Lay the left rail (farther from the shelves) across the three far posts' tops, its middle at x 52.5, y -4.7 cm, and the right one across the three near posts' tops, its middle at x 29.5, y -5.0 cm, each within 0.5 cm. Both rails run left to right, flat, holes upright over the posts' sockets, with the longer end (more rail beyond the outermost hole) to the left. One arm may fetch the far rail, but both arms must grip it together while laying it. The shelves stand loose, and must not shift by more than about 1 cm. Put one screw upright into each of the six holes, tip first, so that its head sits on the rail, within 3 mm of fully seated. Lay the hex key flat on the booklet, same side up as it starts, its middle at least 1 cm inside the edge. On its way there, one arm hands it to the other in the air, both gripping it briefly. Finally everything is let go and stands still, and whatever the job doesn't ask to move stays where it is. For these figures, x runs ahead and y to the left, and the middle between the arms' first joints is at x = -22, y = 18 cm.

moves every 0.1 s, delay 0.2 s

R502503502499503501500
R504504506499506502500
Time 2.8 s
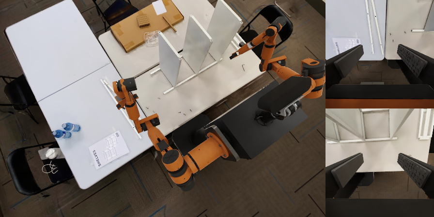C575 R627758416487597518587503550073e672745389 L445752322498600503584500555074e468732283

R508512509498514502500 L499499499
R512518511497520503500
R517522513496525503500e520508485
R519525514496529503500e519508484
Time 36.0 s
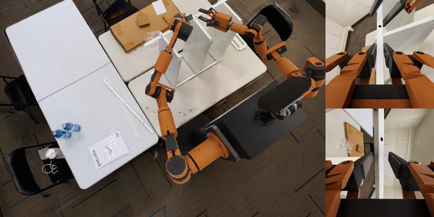C575 R553701454427525563485403522031e668735401 L536701439533566567548549428015e487685321

R500500500499500500479
R500500499500500500479
R500499500500500501479
hold
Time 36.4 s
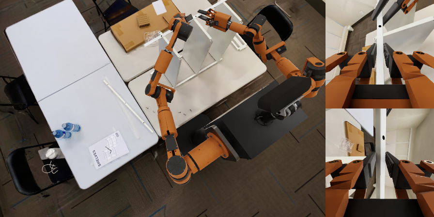C575 R553701454427526563484404521022e668735401 L536701439533566567549549428015e487685321

hold
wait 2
L500500500500501500514
L500500500500501500512
L500499500500500500510
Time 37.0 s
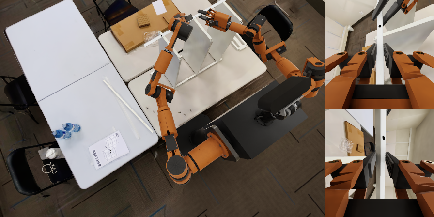C575 R552701454427526563485403521022e668735401 L536701439533566567548549428015e487685321

hold
hold
hold
hold
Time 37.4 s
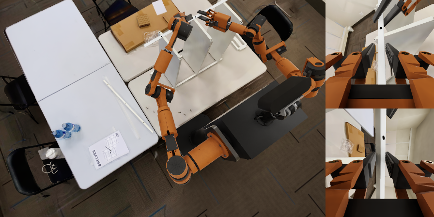C575 R552702453427526563485404522022e668735401 L536700439533566567548550428025e487685321

L501500500500500500527
L500501500500500500527
L500500500500500500517
hold
hold
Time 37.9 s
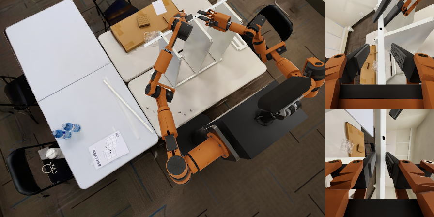C575 R552702453427526563485404522022e668735401 L536700439533566567548550428051e487685321

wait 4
R499501504498500498490 L491501499501500501500
R499502508496500497490 L482501498502500502500
R499502510494500497490 L476503497503500502500
R499503512493500496490 L472505497503500502500
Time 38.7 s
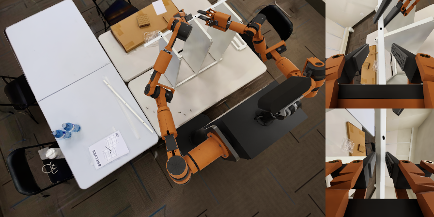C575 R552703456428530562482405524022e666733403 L533699439533565568547551428052e484686320

R499505514493500495490e481492505 L468507497503500502500e475510488
R499506515493500495490e478493503 L466508496504500502500e474511486
R498508514491501495490 L464510496504500503500
R498508515491501495490 L463512496504499503500
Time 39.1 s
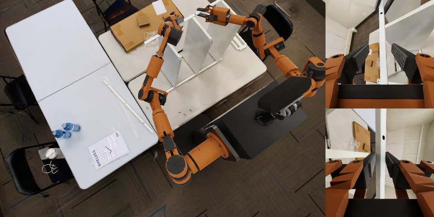C575 R552705461430540559476409533022e661729406 L522701438531563571546556431052e477690316

R498509516492500495490 L463513495504499503500
R499511516492500494490e479489504 L463515495504500503500
R499511516491500495490e477490501 L464515496504500502500
R497511514491500496490 L465515496504500502500
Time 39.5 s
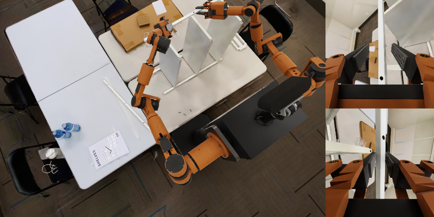C575 R552710469435555553467417546022e654722409 L504707435527559576542563435052e466697308

R498511513493500495490 L468515496504500503500
R499510512493500495490 L471514497503499502500e493518487
R499509511494500496490e482492499 L475512497503499501500e496515489
R499508509495500497490e481495497 L480511497503500501500
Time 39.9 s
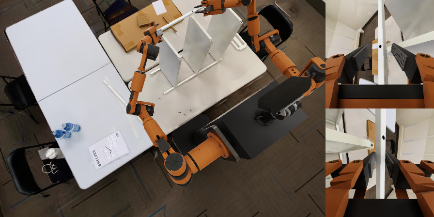C575 R551715475440566546462426556022e647718410 L490713434525555579540569439052e460704301

R498504503497500499490 L489507498
L497502500
hold
hold
